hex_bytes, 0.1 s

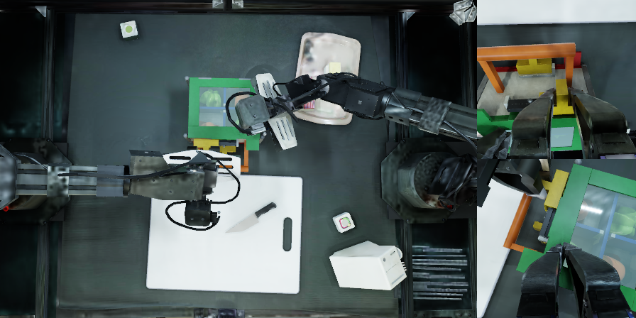R 27 739 115, -64 73 -22, -33 0 95, 0. L -53 762 64, 1 97 25, -100 1 2, 11. Camera 856, 2 100 7, 100 -2 0

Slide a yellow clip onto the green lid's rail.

7FE8077FF800800800FFF8017DF805800800800FFF
